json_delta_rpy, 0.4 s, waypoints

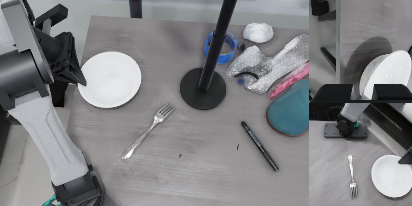R 155 225 40, 45 -40 -80, 61 -51 60, 3. Camera 35 -182 791, 27 30 -92, 75 -66 0

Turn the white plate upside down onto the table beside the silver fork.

{"arm": {"position": {"x": 10.3, "y": -25.4, "z": 41.9}, "rotation": {"roll": 10.4, "pitch": 0.5, "yaw": -4.9}, "grip": 0.00}}
